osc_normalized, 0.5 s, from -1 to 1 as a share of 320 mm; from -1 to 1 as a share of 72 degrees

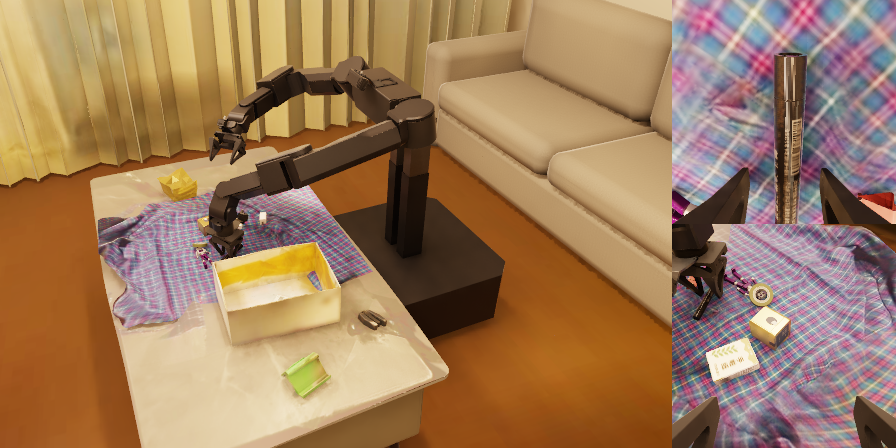R 611 -229 183, 60 62 -50, 72 -70 0, 76. L 696 82 15, -1 -3 -100, -58 81 -2, 40. Base. Camera 1026 1648 1200, -34 -75 -56, -91 41 0

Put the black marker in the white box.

[0.000, 0.000, 0.000, 0.000, 0.000, 0.000, -0.54, 0.002, 0.005, -0.010, 0.013, -0.008, -0.004, 0.57, 0.000, 0.000, 0.000]
